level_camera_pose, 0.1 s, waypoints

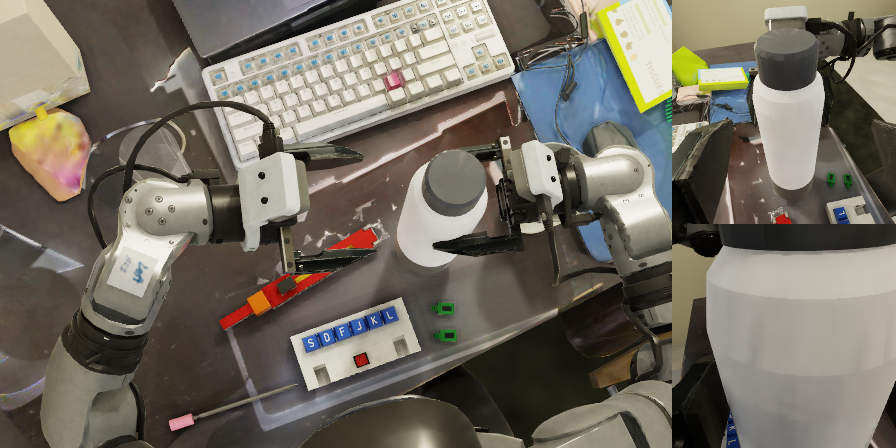R 99 791 181, -99 5 -13, -13 6 99, 72. L 19 715 165, 96 25 13, 14 -1 -99, 79. Camera 984, 0 98 20, 100 0 0
R525698295401505487487506599072 L505679291596525513514499401079

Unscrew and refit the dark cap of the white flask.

R525698296401502487487502599060 L507679292596526513514498401079
